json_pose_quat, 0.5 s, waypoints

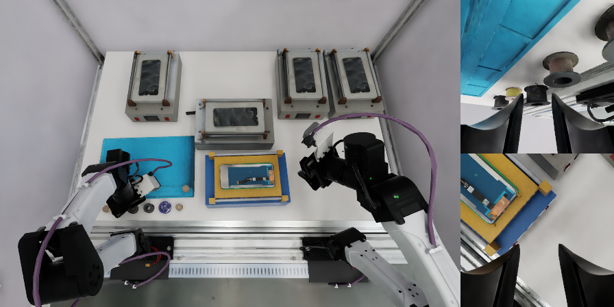R 214 -185 194, 51 49 -71, 70 -71 0, 45. L 117 394 26, -17 19 -97, -79 -61 2, 30. Camera 20 24 844, 34 0 -94, 0 -100 0
{"right": {"position": [0.214, -0.185, 0.194], "rotation": [0.142, -0.856, -0.351, -0.353], "gripper": 0.045}, "left": {"position": [0.117, 0.394, 0.026], "rotation": [0.050, -0.889, 0.438, 0.120], "gripper": 0.030}}

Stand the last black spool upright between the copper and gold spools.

{"right": {"gripper": 0.046}, "left": {"position": [0.124, 0.393, 0.021], "rotation": [0.056, -0.893, 0.433, 0.110], "gripper": 0.000}}
